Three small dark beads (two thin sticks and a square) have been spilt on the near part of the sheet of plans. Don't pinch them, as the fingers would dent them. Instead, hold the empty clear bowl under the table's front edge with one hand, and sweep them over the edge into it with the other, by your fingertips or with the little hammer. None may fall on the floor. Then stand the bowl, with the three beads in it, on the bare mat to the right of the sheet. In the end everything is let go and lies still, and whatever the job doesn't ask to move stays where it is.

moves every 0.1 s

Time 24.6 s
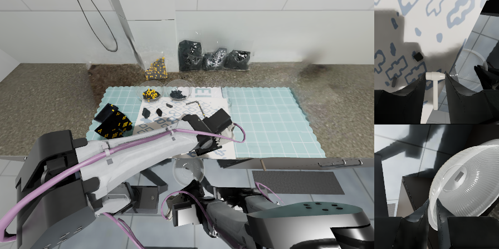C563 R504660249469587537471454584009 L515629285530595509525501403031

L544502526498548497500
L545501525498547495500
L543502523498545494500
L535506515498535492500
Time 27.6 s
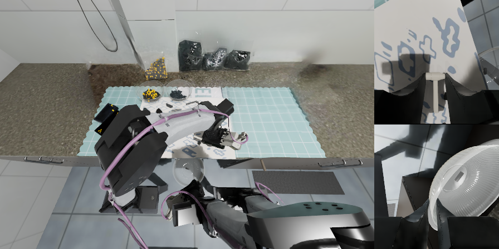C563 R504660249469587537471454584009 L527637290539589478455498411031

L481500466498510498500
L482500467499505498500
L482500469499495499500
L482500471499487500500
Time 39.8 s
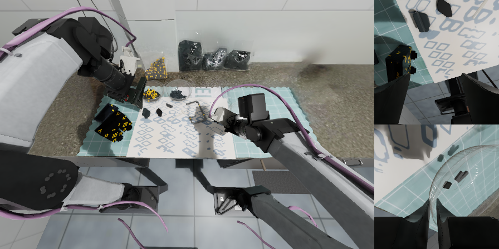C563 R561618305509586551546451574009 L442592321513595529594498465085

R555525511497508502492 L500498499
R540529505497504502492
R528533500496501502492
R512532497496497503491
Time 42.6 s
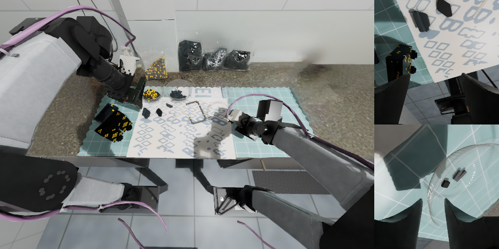C563 R578632307510587548552454572043 L442592320513595529594498465085

R500500499500500500515
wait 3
R500497500
R500496500
R499486497
R499477495
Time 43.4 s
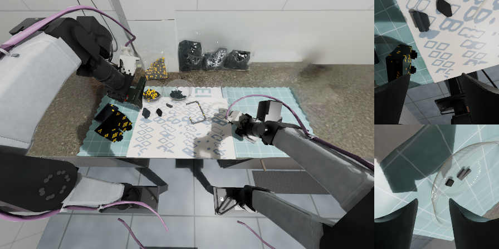C563 R577632304510589545552457574051 L442592320513595529594498465085

R499462496
R499450500505500499500
R499443500507500498500
R498441497507500498500
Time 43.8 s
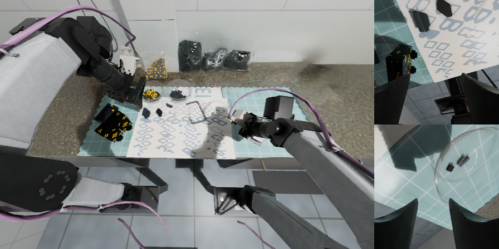C563 R576621299509590543553459574051 L442592320513595529594498465085

R498451497506500498500
R499460500507500498500
R500473503505501499500
R500481504504501499500
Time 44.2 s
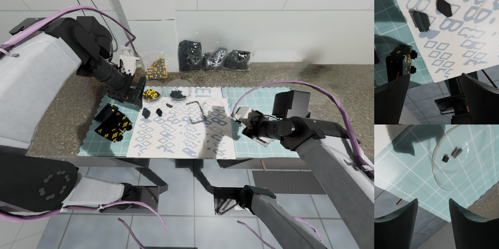C563 R576613297510589545552457574051 L442592320513595529594498465085

R501484506504501499500
R501486506504501499500
R501486506504501499500
R500486506504501499500
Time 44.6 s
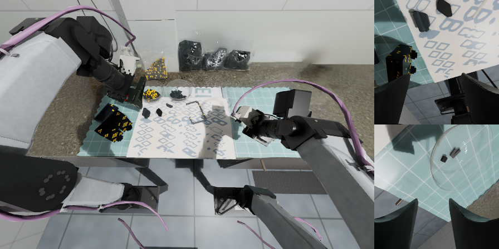C563 R576612297510588546552456573051 L442592320513595529594498465085

R501488505503501499500
R500492503
R499496501
hold
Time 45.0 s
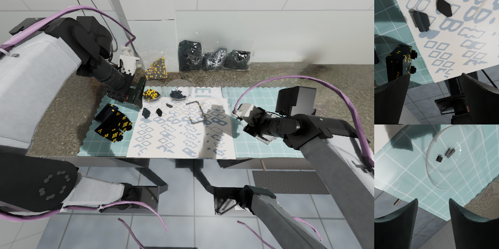C563 R576609298510587548553455572051 L442592320513595529594498465085

hold
hold
hold
hold
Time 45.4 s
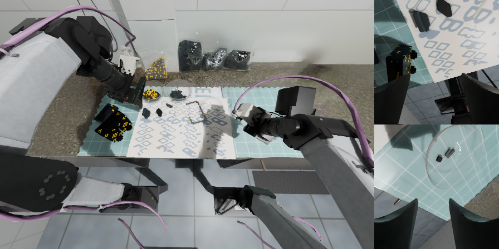C563 R576609298510587548553454572051 L442592320513595529594498465085

hold
hold
hold
hold
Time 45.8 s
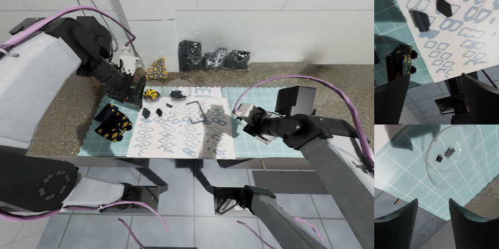C563 R576609298510587548553454572051 L442592320513595529594498465085

hold
hold
hold
hold
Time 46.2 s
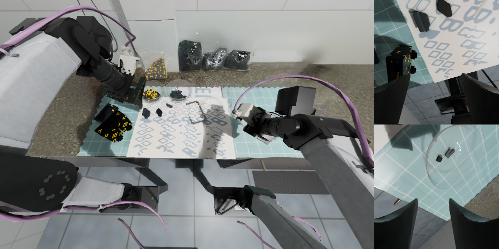C563 R576609298510587548553454572051 L442592320513595529594498465085

done
